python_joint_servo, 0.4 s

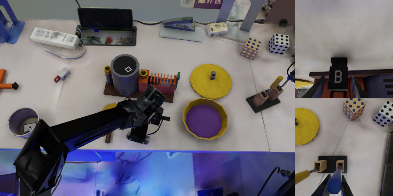R joints -30 114 111 -66 -26 -50, 430 -475 180, 49 22 -85, 40 -92 -1, 15. L joints -45 116 80 -26 -15 156, 368 -7 39, 48 -14 -87, 29 96 0, 43. Camera -11 8 840, 47 -2 -88, -2 -100 1
right.servo_j([-0.521, 1.990, 1.932, -1.148, -0.458, -0.868])
right.gripper.move(0.015)
left.servo_j([-0.793, 2.017, 1.393, -0.451, -0.264, 2.721])
left.gripper.move(0.043)

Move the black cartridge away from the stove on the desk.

right.servo_j([-0.521, 1.978, 1.907, -1.122, -0.457, -0.868])
right.gripper.move(0.000)
left.servo_j([-0.788, 2.038, 1.389, -0.426, -0.263, 2.722])
left.gripper.move(0.044)
